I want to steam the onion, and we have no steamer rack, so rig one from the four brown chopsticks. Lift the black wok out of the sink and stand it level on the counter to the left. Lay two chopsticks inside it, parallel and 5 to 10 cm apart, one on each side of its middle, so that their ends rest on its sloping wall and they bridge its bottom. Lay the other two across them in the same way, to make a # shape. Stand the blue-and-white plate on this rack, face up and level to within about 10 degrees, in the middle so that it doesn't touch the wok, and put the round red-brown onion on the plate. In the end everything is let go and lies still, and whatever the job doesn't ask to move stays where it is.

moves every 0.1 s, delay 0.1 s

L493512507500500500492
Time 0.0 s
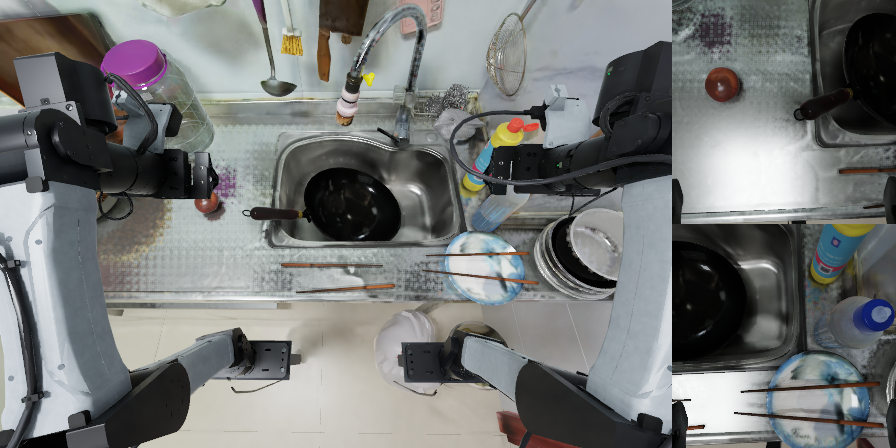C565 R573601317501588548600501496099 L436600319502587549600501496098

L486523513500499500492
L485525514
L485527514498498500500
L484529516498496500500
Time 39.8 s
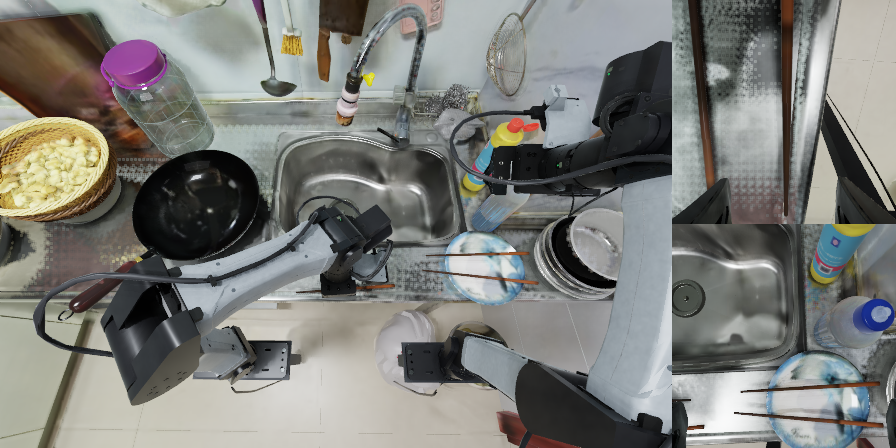C565 R573601317501588548600501496099 L498659288498600499506499400052

hold
hold
hold
L505514499500501500475
L508526499500501500475
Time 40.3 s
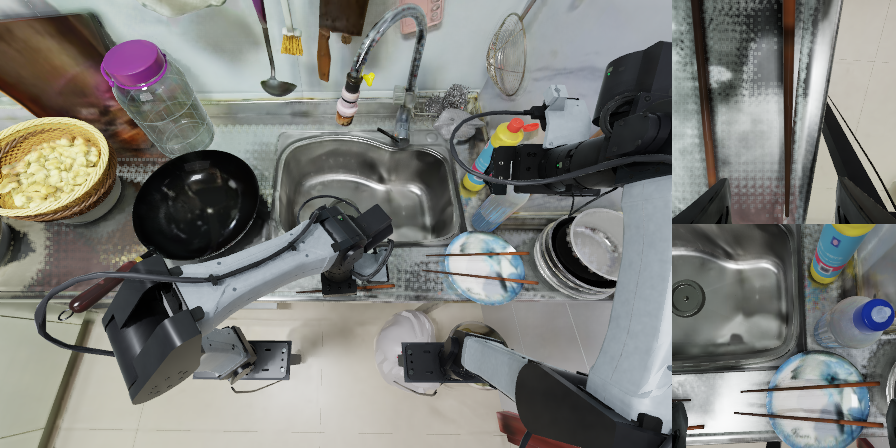C565 R573601317501588548600501496099 L499659289499600500506500400046

L505532496499501502487
L495533491497500504500
L493529491497499504500
L492525492497499503500
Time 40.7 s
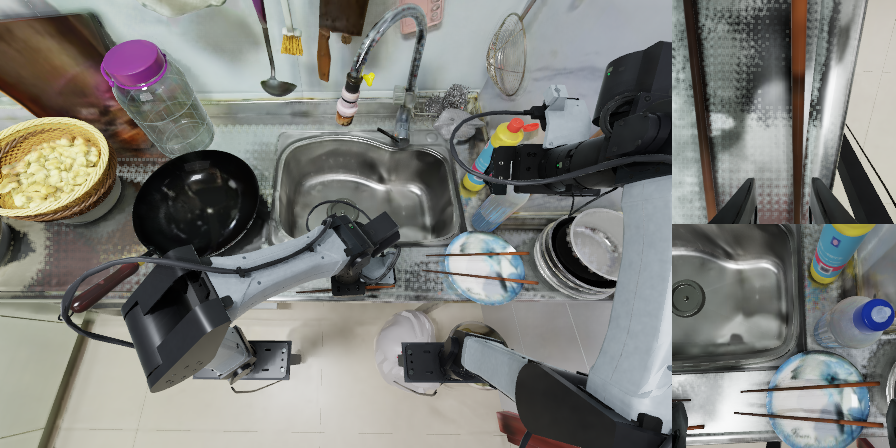C565 R573601317501588548600501496099 L504667290501600502504502400027

L491522492497499503500
L491519492497500503500
L491516492497500503500
L491516492497500503500
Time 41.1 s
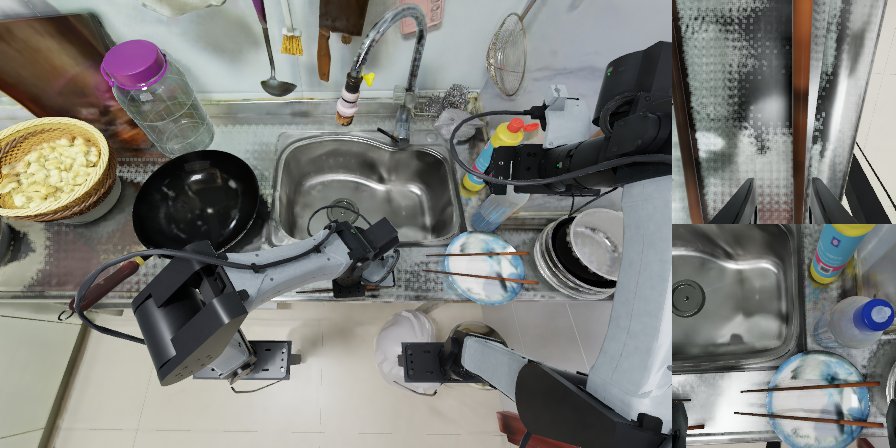C565 R573601317501588548600501496099 L504671290501600502505502400027

L491516492497500503500
L490517492497500503500
L490516492498500503500
L490512492498500503500
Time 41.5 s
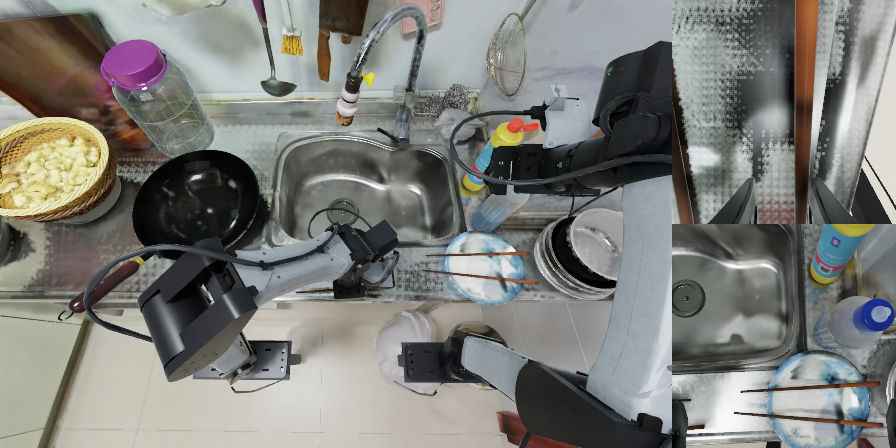C565 R573601317501588548600501496099 L504674290501600502504502400027

L490509492497500503500
L490508493497499503500
L491508493498499503500
L491507493498499503500
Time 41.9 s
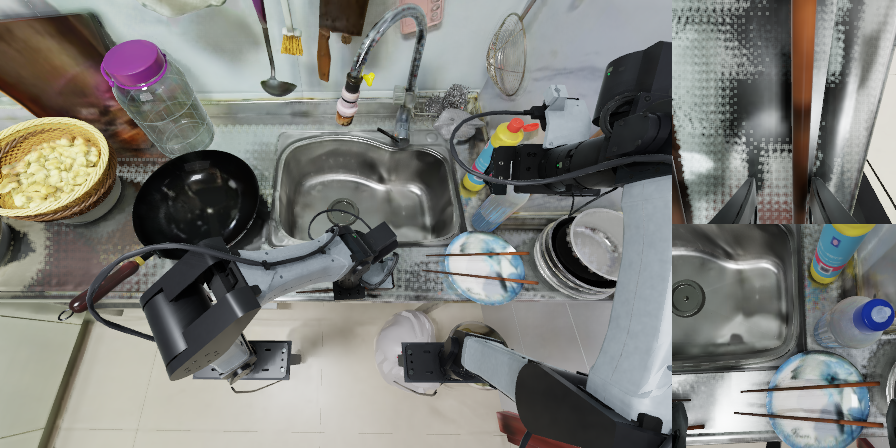C565 R573601317501588548600501496099 L504675289501600501504501400027

L493506494
L493506494
L493506494
L493506494498500502474
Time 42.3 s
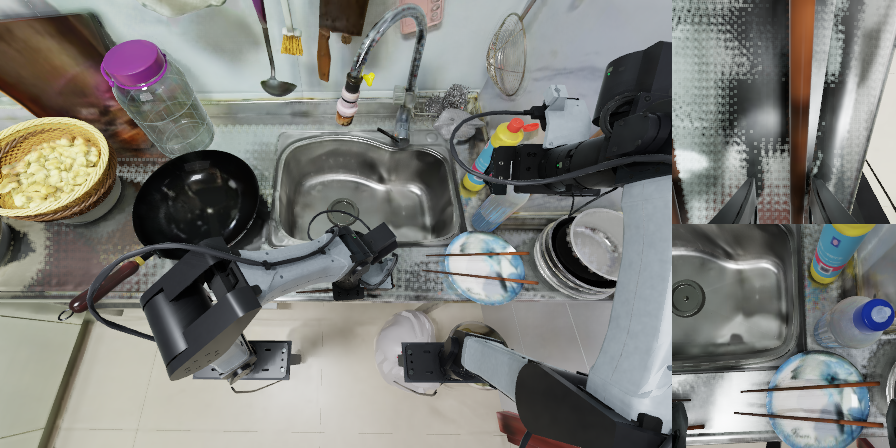C565 R573601317501588548600501496098 L504676289500600501505501400027

L493506494498500502474
L492506495498500502492
L492506495498500502500
L492506495498500502500
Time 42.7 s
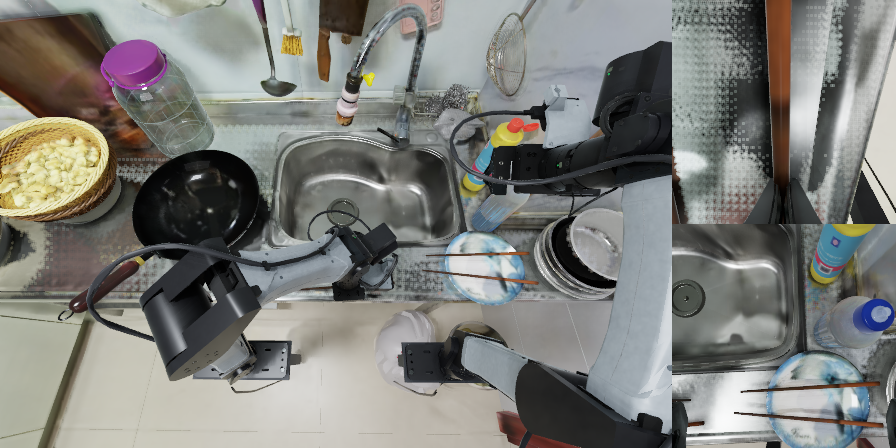C565 R573601317501588548600501496098 L504676289501600501505501400006

L492506495498500503500
L492506495498500503496
L492506495498500503496
L493506495498500502496
L493506495498500502496
L492506495498500503496
L492506495498500503496
L493506495498500502496
L493506495498500502496
L492499495498500503496
L491492496498500503496
L488482500498500502496
L487472504
L483459516498499501496
L479449528498498501496
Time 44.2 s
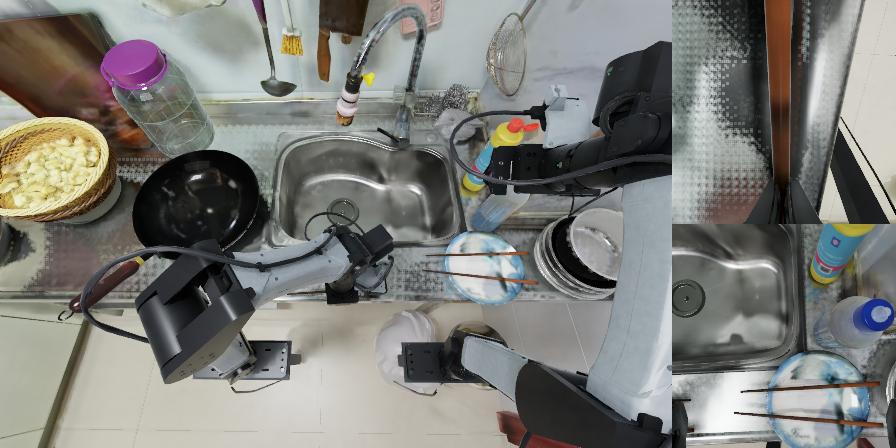C565 R573601317501588548600501496098 L498673286493600495506496400006

L477452533498498499496
L477460532498499498496
L475465529497499499496
L484474522
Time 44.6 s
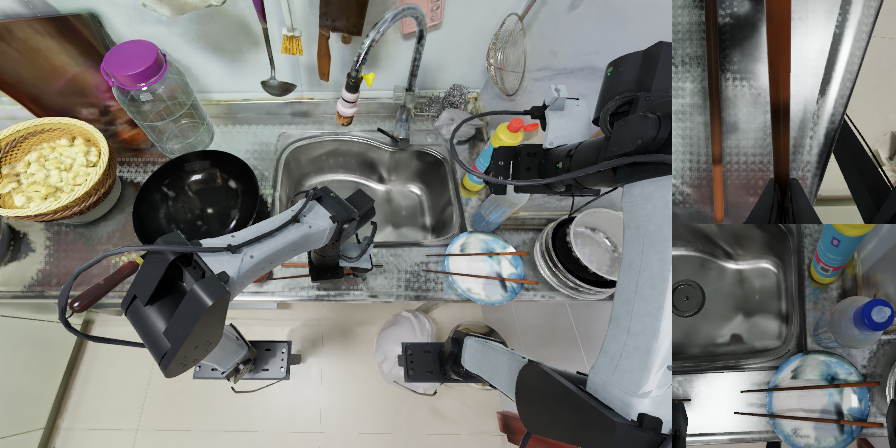C565 R573601317501588548600501496098 L488661294487598488513489401006

L482479523499501497496
L476481522497500498496
L469479527496499498496
L480484521
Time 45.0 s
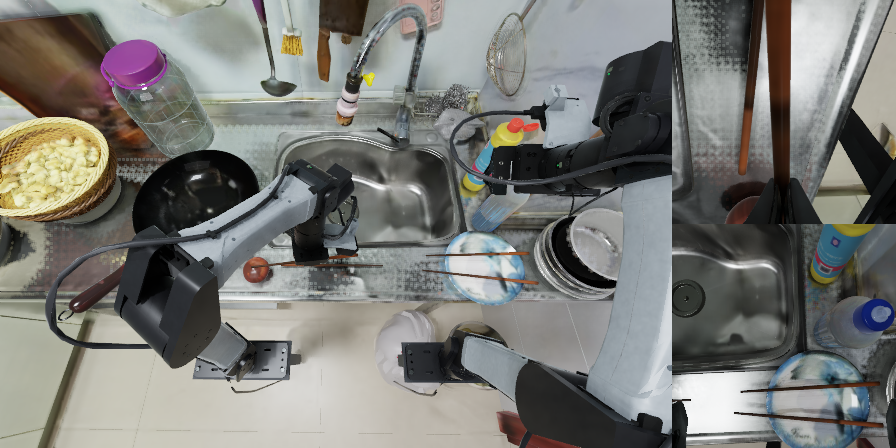C565 R573601317501588548600501496098 L481655300487598483516485402006

L479486521499501497496
L474485522499501496496
L466483527499499496496
L476486521500501496496
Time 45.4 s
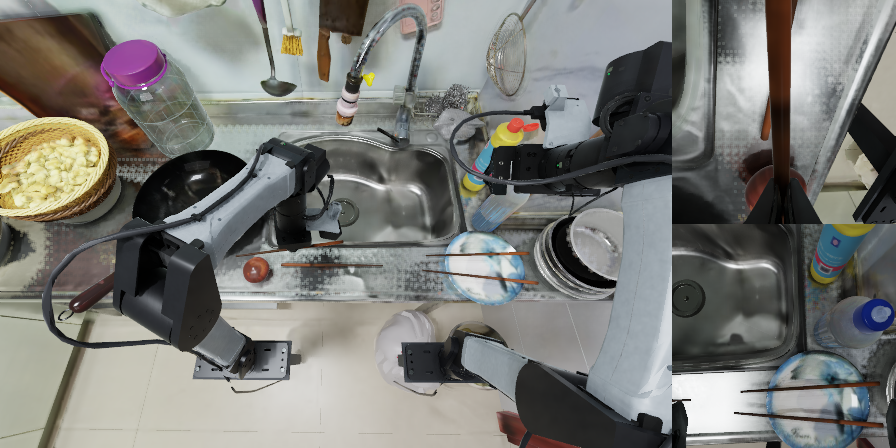C565 R573601317501588548600501496098 L472651306489597479519482404006

L476488520501501496496
L472488521501500496496
L464487526502499495496
L475489520502500496496
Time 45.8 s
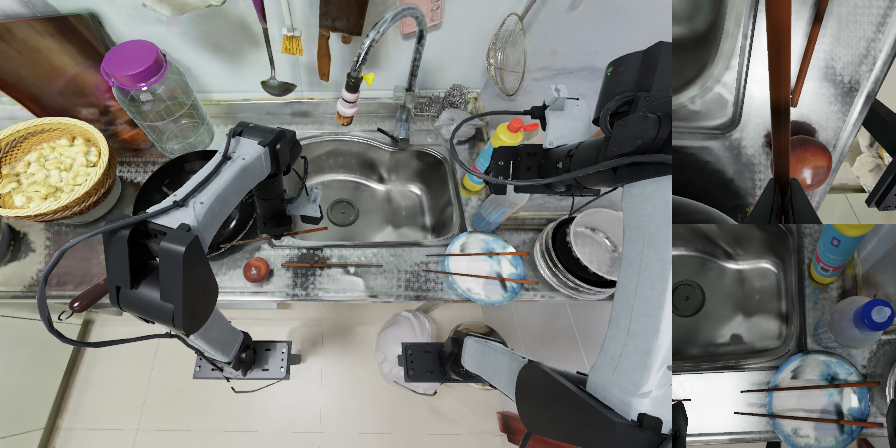C565 R573601317501588548600501496098 L464649313492597478522481404006

L474490519503501496496
L471490521504501496496
L463490526505499496496
L474491519504500497496
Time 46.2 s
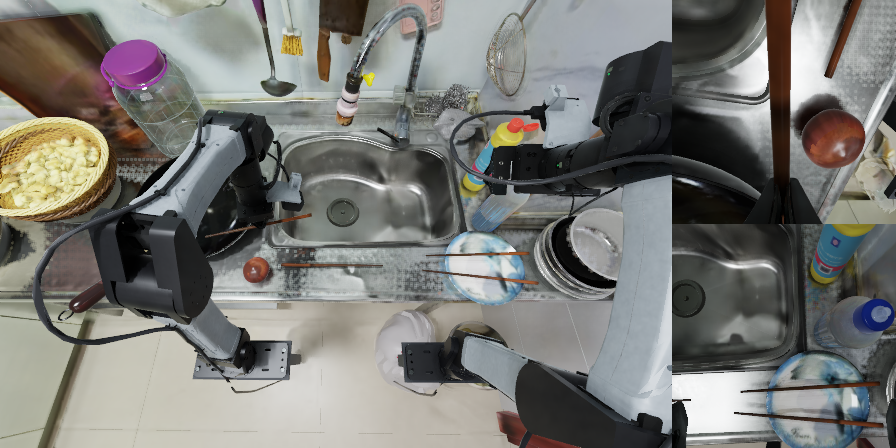C565 R573601317501588548600501496098 L454648319496598480525482405006

L474492519504501497496
L470492522505500497496
L461491526507498497496
L472492519505500498496
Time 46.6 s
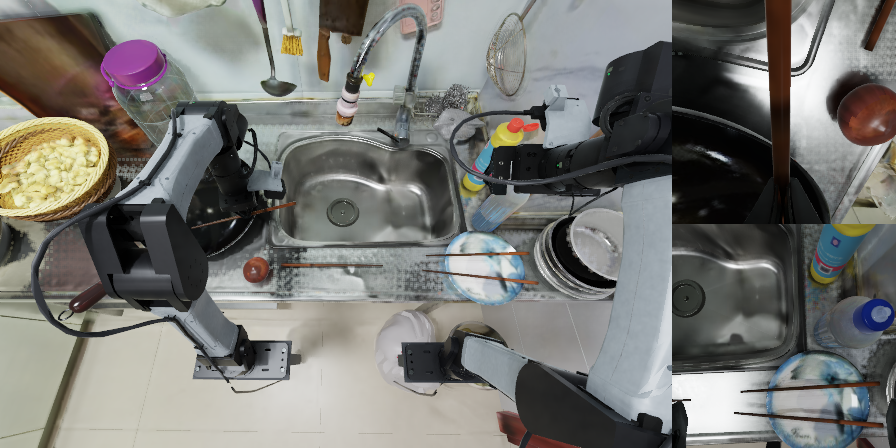C565 R573601317501588548600501496098 L445647326498599483528484405006

L473492519506500499496
L470492523507500499496
L461492526507498499496
L470493520506499499496
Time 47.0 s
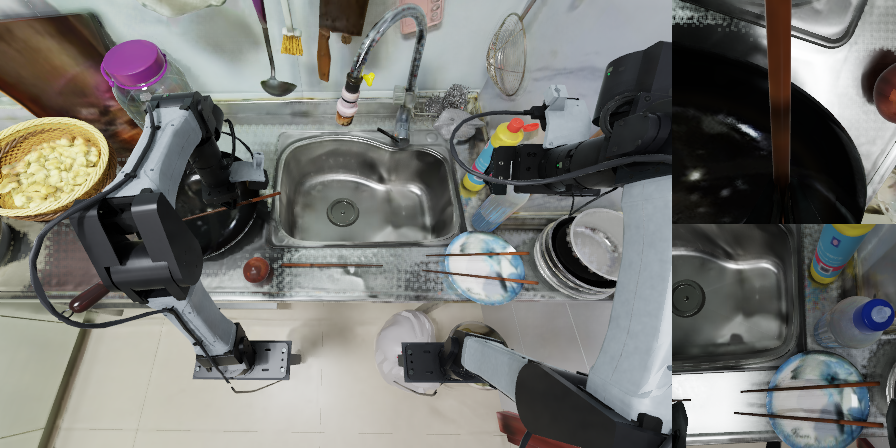C565 R573601317501588548600501496098 L436646331500599487530488406006

L471494520506500500496
L468493523507500500496
L460492528508498500496
L469493520506499500496
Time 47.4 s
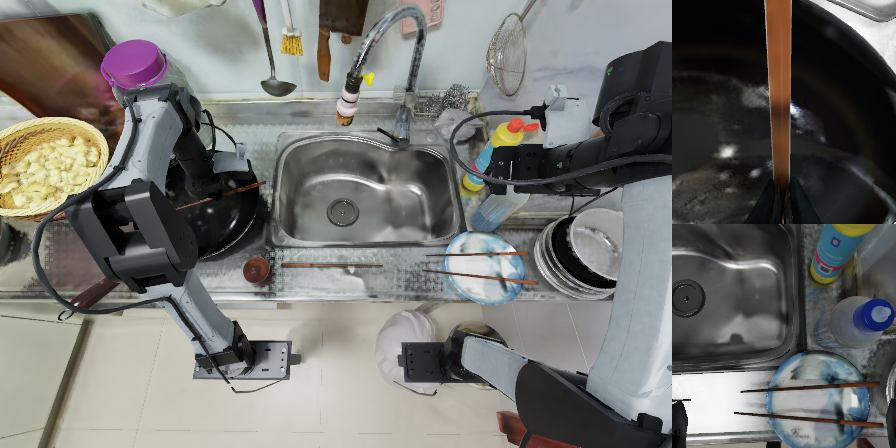C565 R573601317501588548600501496098 L427646338500600491533492406006

L470494519505499500496
L470493519505500500496
L467494520504499500496
L470495514503499500496
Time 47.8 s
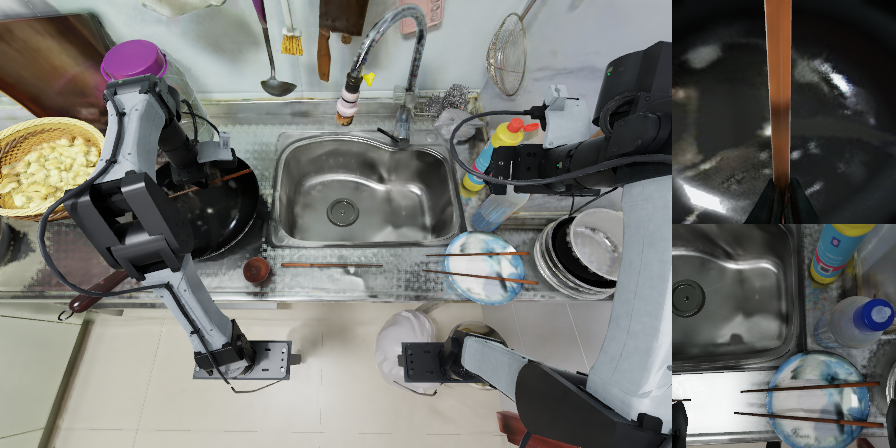C565 R573601317501588548600501496098 L418646346499600496536497407006

L479495510
L483495508
L484495507
L483497507
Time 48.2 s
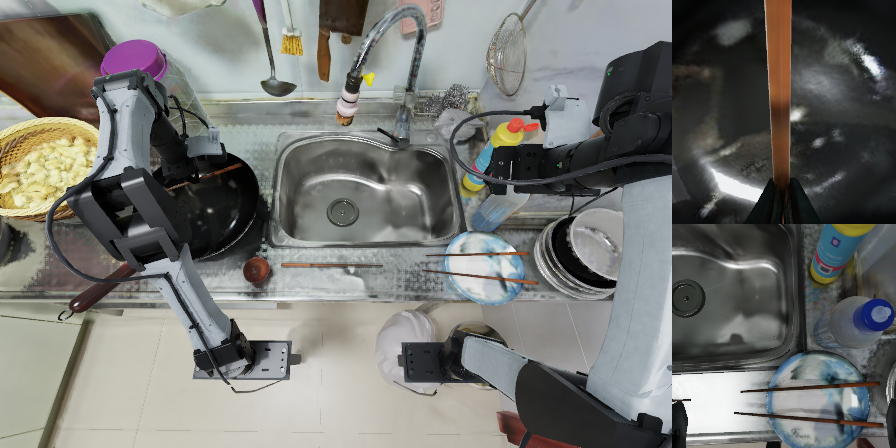C565 R573601317501588548600501496098 L413646349499600498536498407006

L484498505
L485497504
L486496504
L486496504
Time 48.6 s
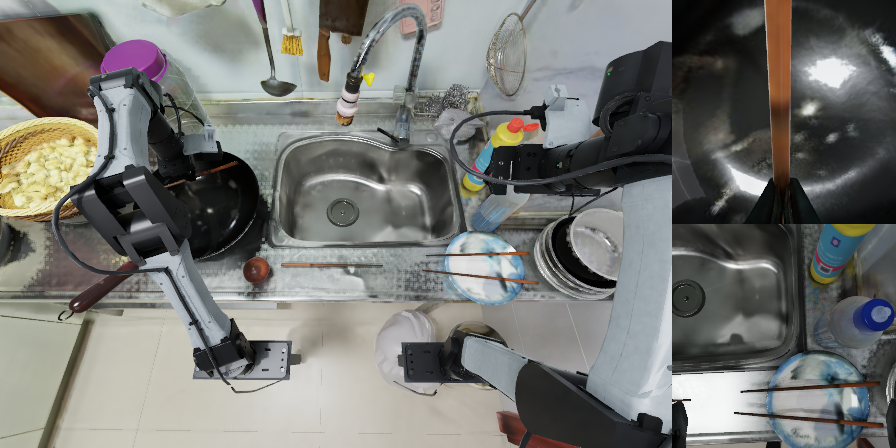C565 R573601317501588548600501496098 L410647351499600498536498407006

L486497504
L488496502
L491496501
L493495500
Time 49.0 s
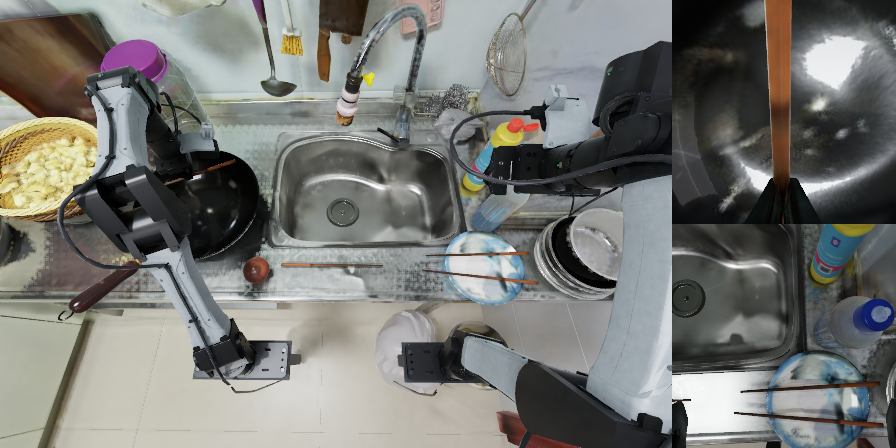C565 R573601317501588548600501496098 L408648353499600498536498407006

L493495499
L493495499
L493495499
L494496500
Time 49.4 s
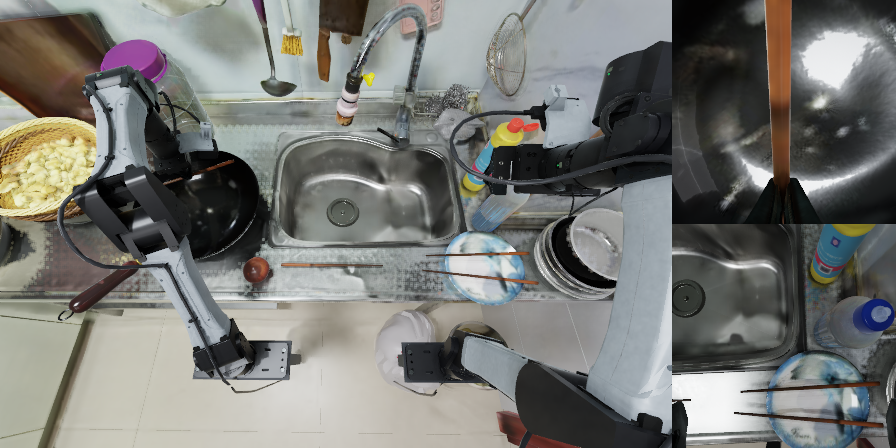C565 R573601317501588548600501496098 L407647353499600498536498407006

L497498500
hold
hold
hold
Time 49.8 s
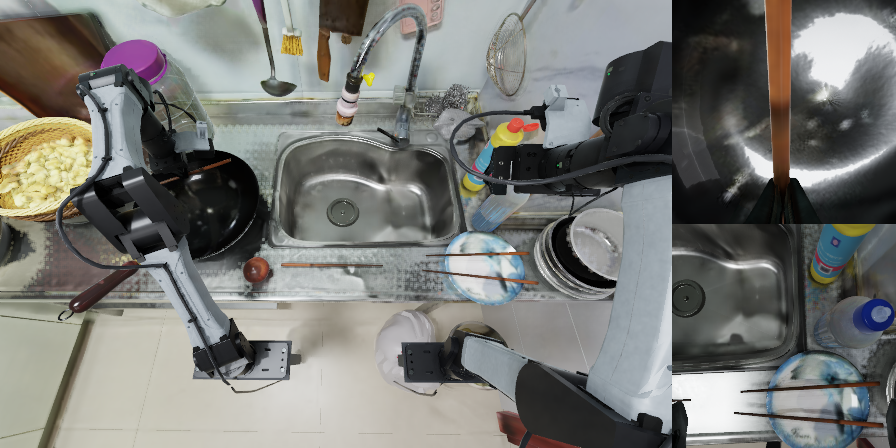C565 R573601317501588548600501496098 L406646353499600499536499407006

L503499496
L505498492
L507513486
L507520484
L507514484
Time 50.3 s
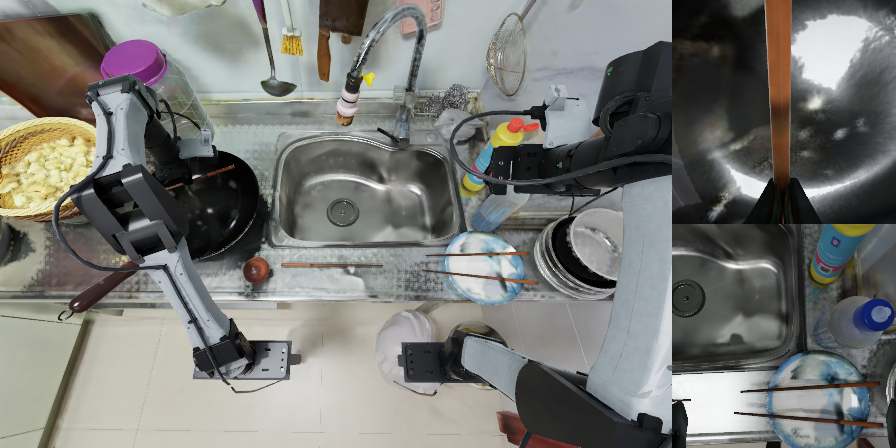C565 R573601317501588548600501496098 L407653351501600496536496407006

L504508492
L500505503503499501496
L498507508503499501496
L498512507
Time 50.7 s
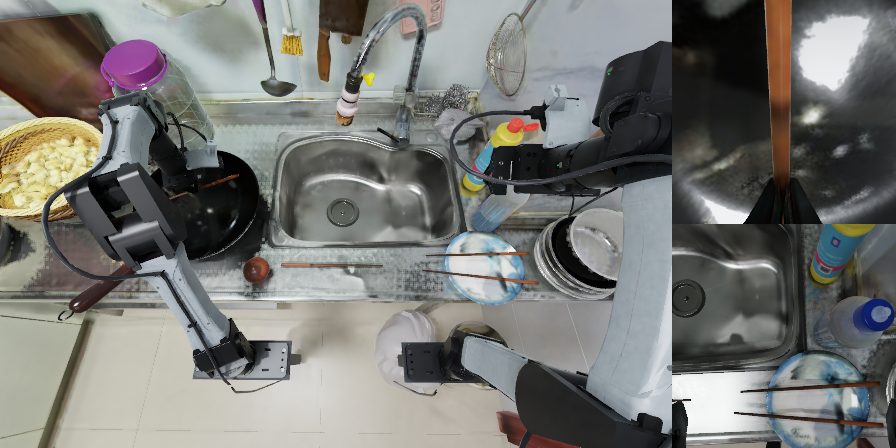C565 R573601317501588548600501496098 L407658349500600497536497407006

L499514505
L499516503
L500515501
L501514500
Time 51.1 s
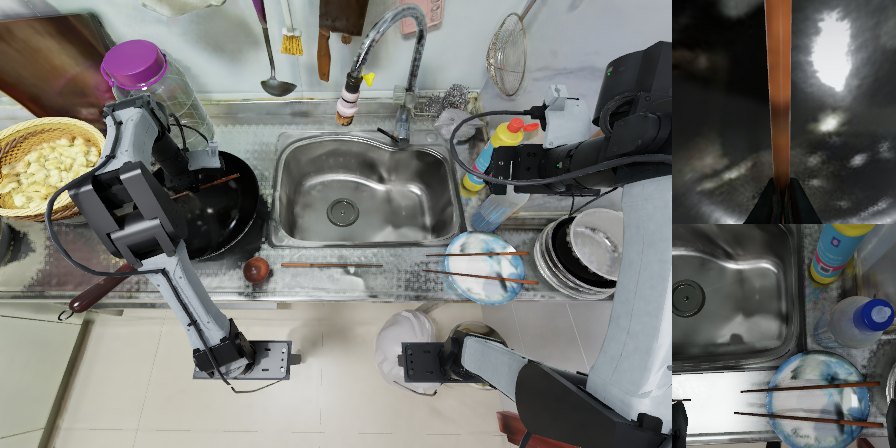C565 R573601317501588548600501496098 L406661352500600499536499407006

L502515497
L503516496
L503516495
L503516495
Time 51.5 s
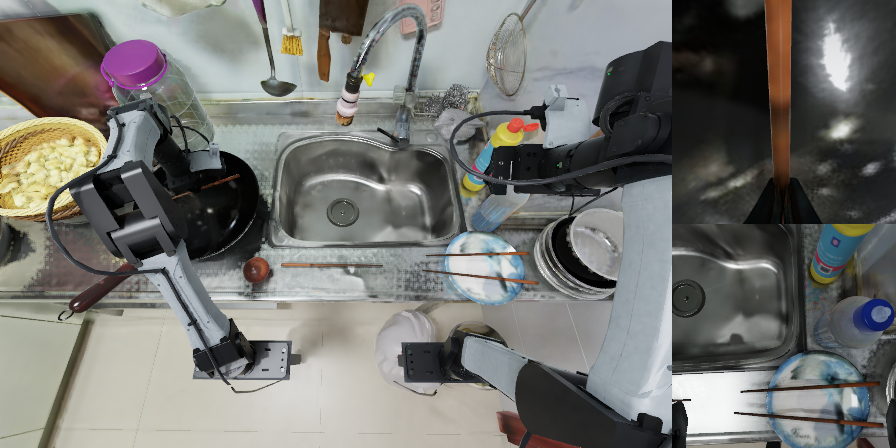C565 R573601317501588548600501496098 L406663352499600500536500407006

L503514495
L503511496
L502508496
L502508496
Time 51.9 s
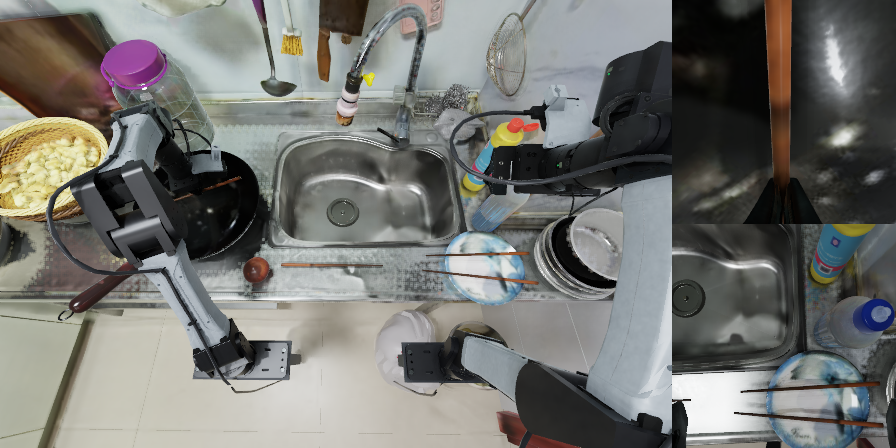C565 R573601317501588548600501496098 L406665352499600499536500407006

L502507496
L502507496
L502505497
L501503498
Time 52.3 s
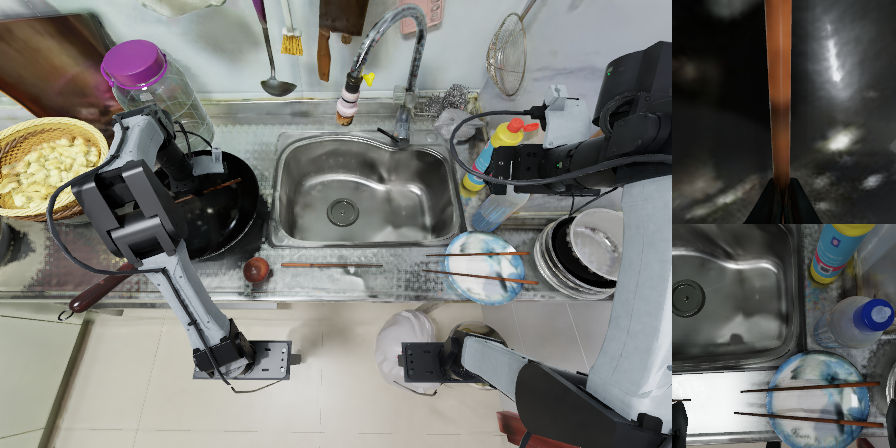C565 R573601317501588548600501496098 L406666352500600498536499407006

L501502499
hold
hold
hold
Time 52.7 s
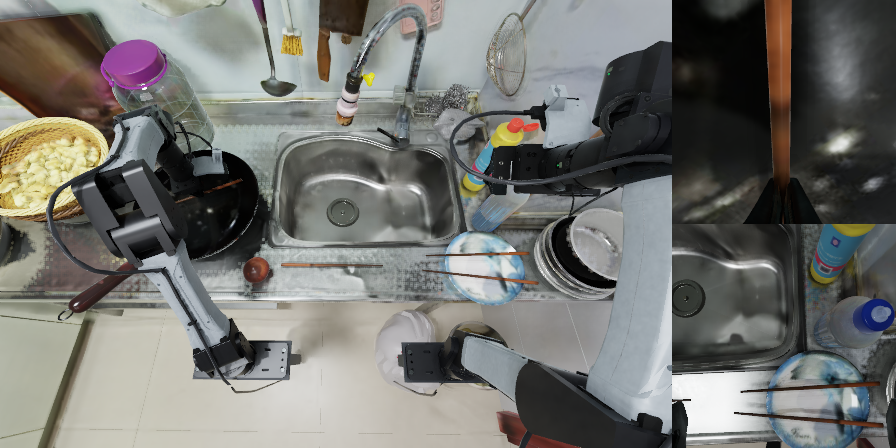C565 R573601317501588548600501496098 L406667351500600498536498407006

L501500499500500500524
L501500500500500500524
L500499500500500500516
L499497502
L499497502
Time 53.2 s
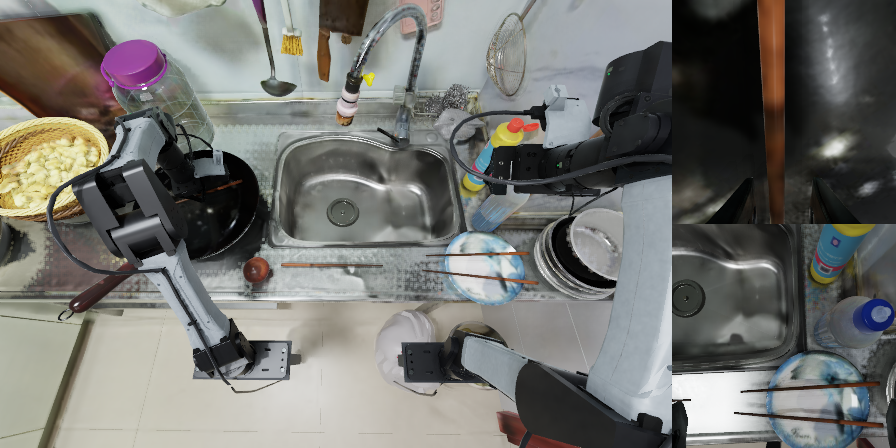C565 R573601317501588548600501496098 L407668351500600497536497407028

L499497502
L499497502
L499497502
L499497502
L499497502
L499497503
L499498502
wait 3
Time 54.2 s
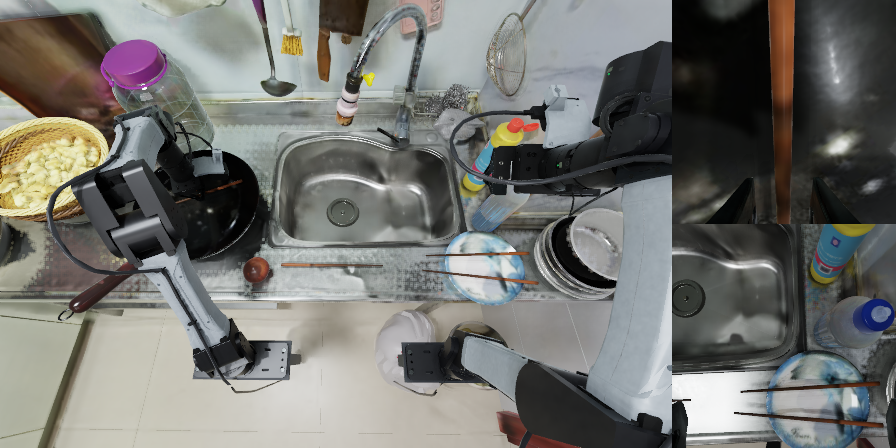C565 R573601317501588548600501496098 L406667351500600498536498407028

R510498495501506500500 L503487499
R519496491502511499500 L506474499
R524494488502515499500 L516466499
R525493486503516499500 L525464499503501500500
R523494486503515499500 L530463498504501500500
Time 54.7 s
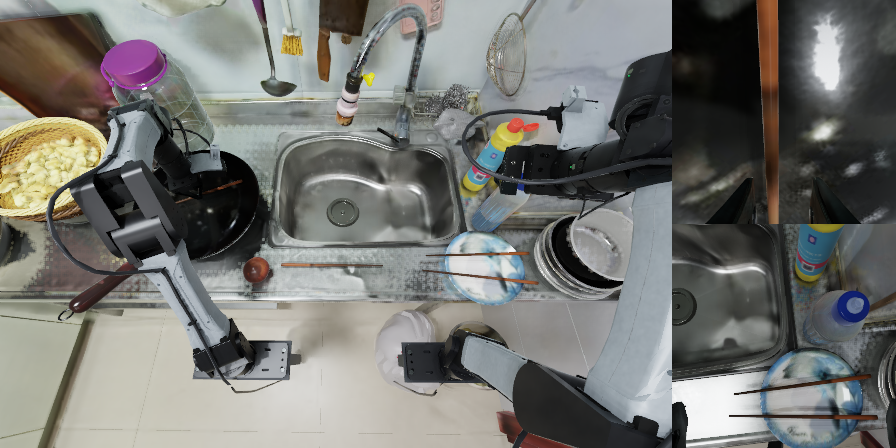C565 R578600315506587549599501487098 L408663350501600495537495407028

R522495486502515499500 L538462498506503500500
R521496487502514499500 L543466495506503499500
R522497487502515499500 L548473490503503498500
R516498490501511499500 L536483491501501497500
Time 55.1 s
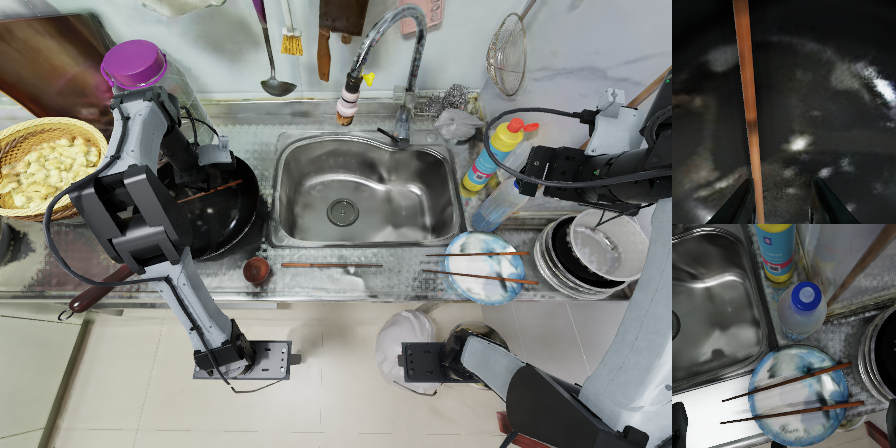C565 R585598311514586550596501472098 L418653350501600500535500406028

R516497490501511499500 L537487489501501497500
R518496490502512498500 L540489487501502496500
R522495488502514498500 L548486485502503496500
R516495490502511498500 L538486489503502497500
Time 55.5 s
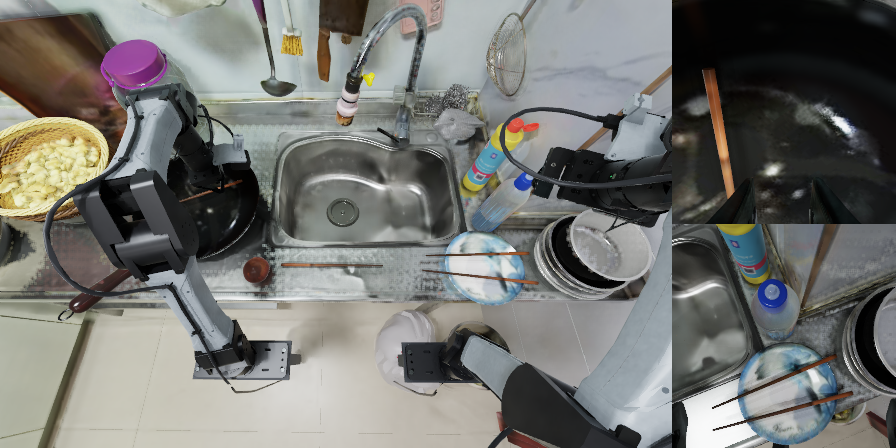C565 R590598308519585548592501462098 L429650347504600499533498406028

R516494490502511498500 L537488490503502496500
R518493490503512498500 L539490489502502496500
R522492488504514498500 L547491487502503496500
R516492491504511498500 L538491490503502496500
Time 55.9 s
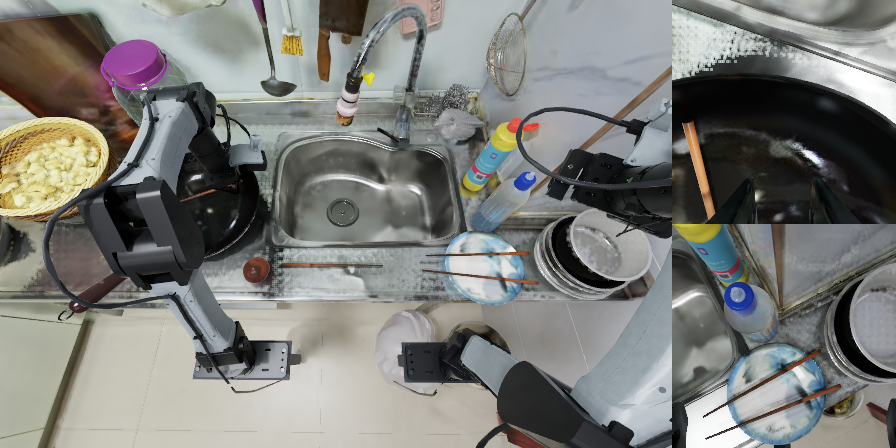C565 R596597305525585546588500452098 L440648344508600500530498405028

R514492492503510498500 L537491489503501496500
R513492492503510498500 L539492488503501496500
R516491491503511497500 L547493486502503496500
R512491494503508497500 L537493488502502496500
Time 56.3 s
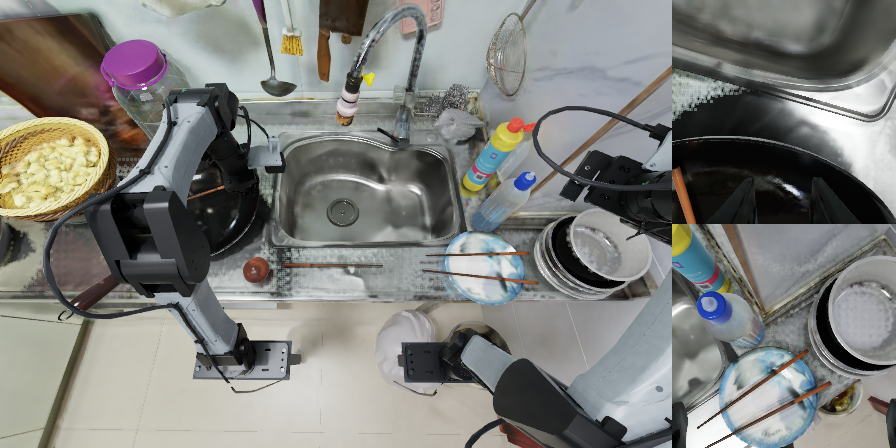C565 R600597303530584545583501444098 L451646341511599502528499404028

R508491496503505497500 L536494487502502496500
R505491498503503498500 L538494486502501496500
R504492498503503498500 L546494484502503495500
R503491499503502498500 L536494487502502496500
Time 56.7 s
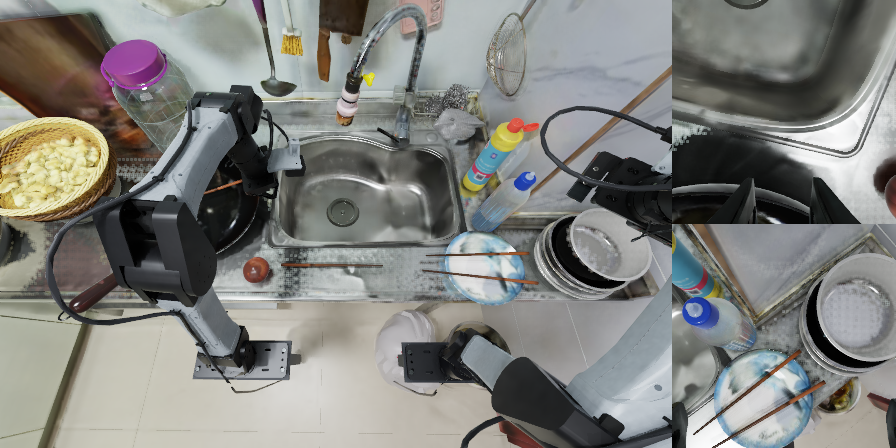C565 R602597302532584544580501440098 L463645339514599503525499403028

R502492499502502498500 L534495486502501496500
R502493499502502498500 L537495486502501496500
R501496499 L545495483501502495500
R501498499 L535495485501502496500
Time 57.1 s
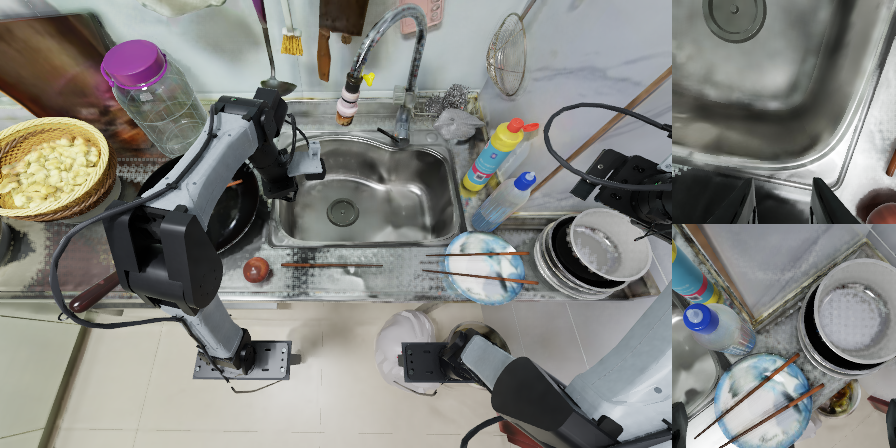C565 R602595302533583545579501439098 L474645336518598504522500403028

L534495485501501496500
L536495485501501495500
L544495482502502495500
L533496484501502496500
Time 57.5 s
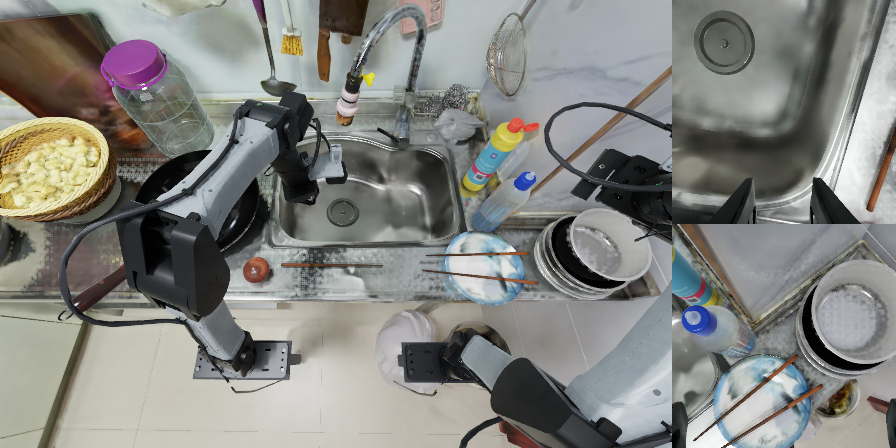C565 R603595301534583544579500439098 L486644333521598504520500402028

L533496483501501496500
L535495484501501495500
L543495482501503495500
L532496484500502496500
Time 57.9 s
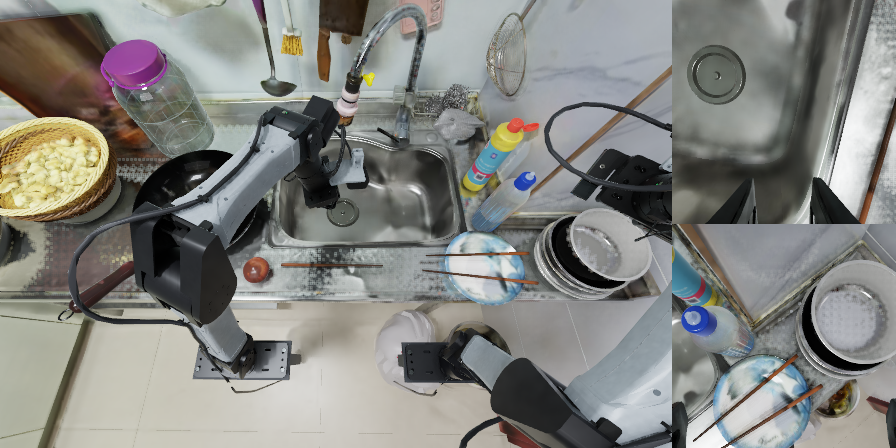C565 R603595301534583545579500438098 L497644330525597505517500402028

L533496486500501496500
L536496488501501495500
L545496486501503495500
L535497489501502496500
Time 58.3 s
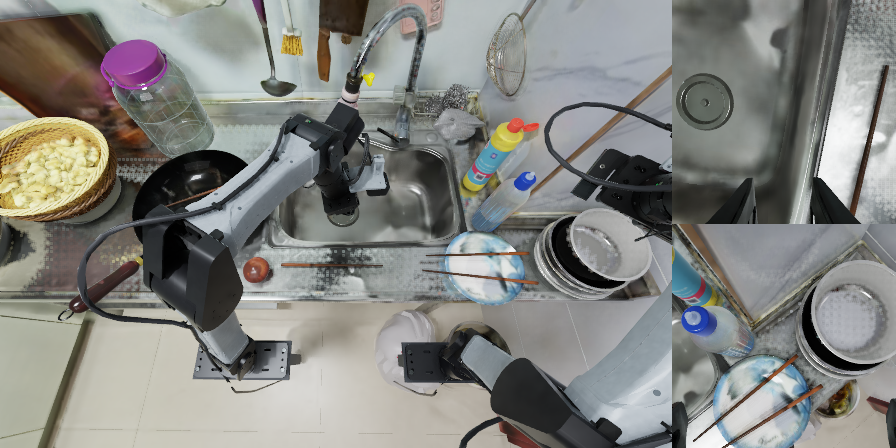C565 R603595301534583545579500438098 L508643326529596504515500401028

L536498491500502496500
L538498491500501496500
L547498489501503495500
L536499490500502496500
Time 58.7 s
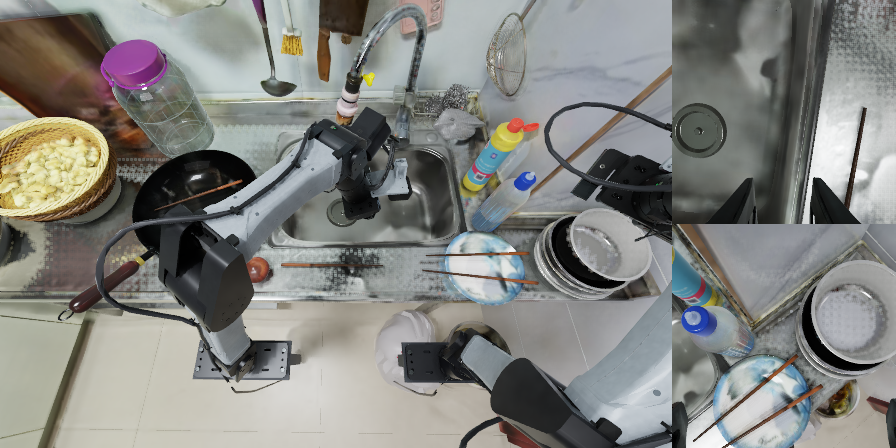C565 R603595301534583545579500438098 L519643323532595504512500401028

L535498490500502496500
L538498490500502496500
L547497488501503495500
L536499489500502496500
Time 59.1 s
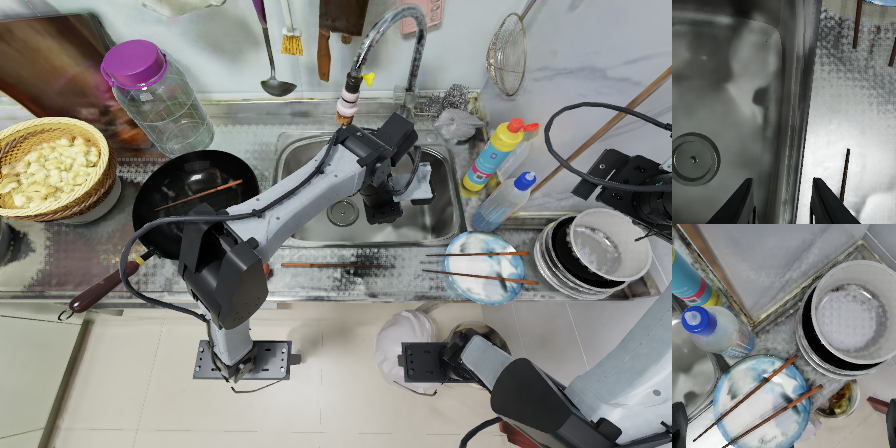C565 R603595301534583545579500438098 L530642320536593504510500400028

L535500489500502497500
L538499490500502496500
L546499487501503495500
L535500488500502497500
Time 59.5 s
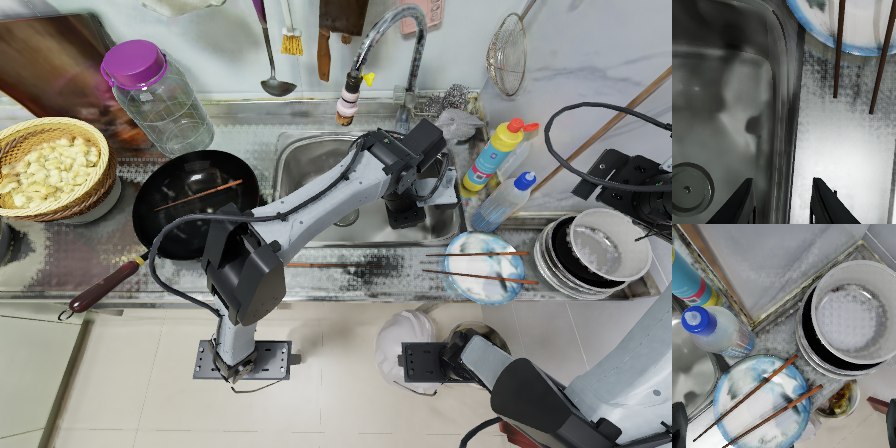C565 R603595301534583545579500438098 L541642317539592503507500400028

L535501488500502497500
L538501489500502496500
L545503487500503496500
L535503488500503497500
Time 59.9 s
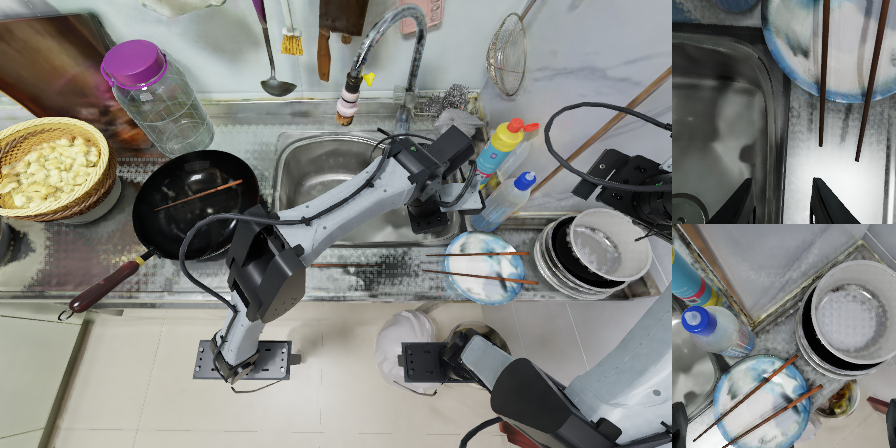C565 R603595301534583545579500438098 L553642314543590503505500400028

L534506488500502497500
L537506488500502497500
L542508487500502496500
L534509486500502498500
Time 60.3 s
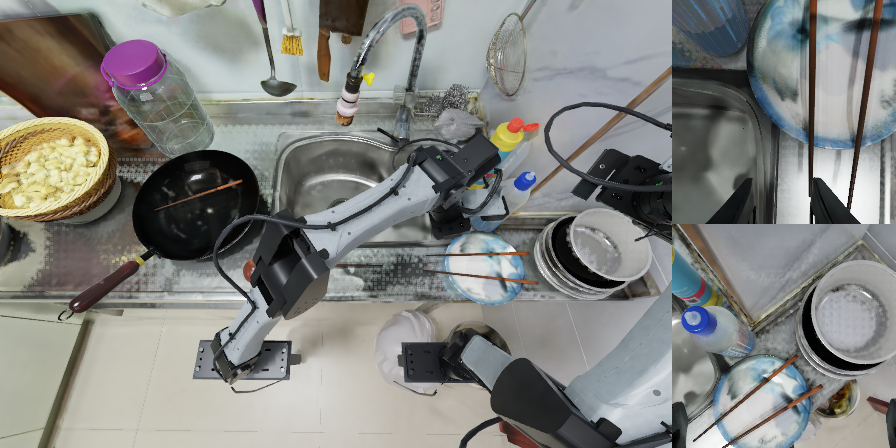C565 R603595301534583545579500438098 L564644312546589502503500400028

L527511488
L524510492
L521510493
L518511492501501500500
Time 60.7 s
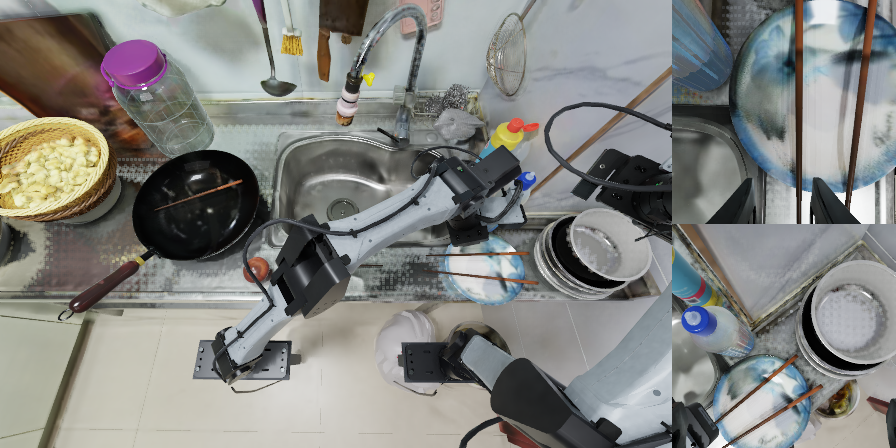C565 R603595301534583545579500438098 L572647309548588500502499400028

L515511492
L513508493
L513507494
L513506495
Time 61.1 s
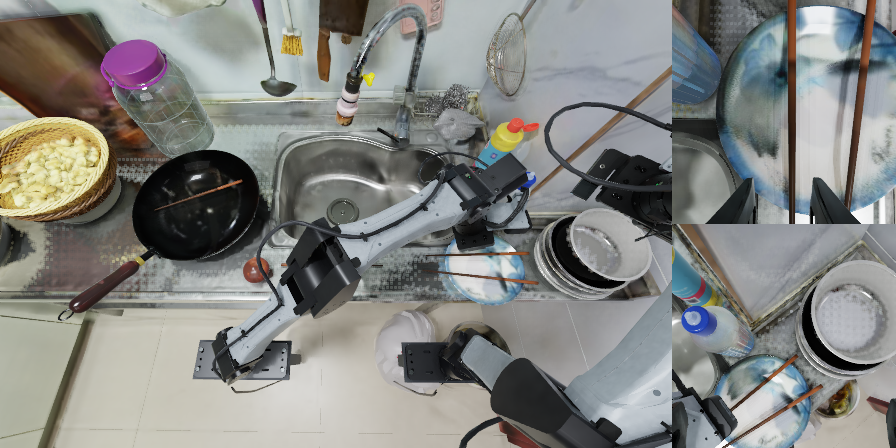C565 R603595301534583545579500438098 L575650308547588499501498400028

L513507495
L512507495
L509506495
L507504495
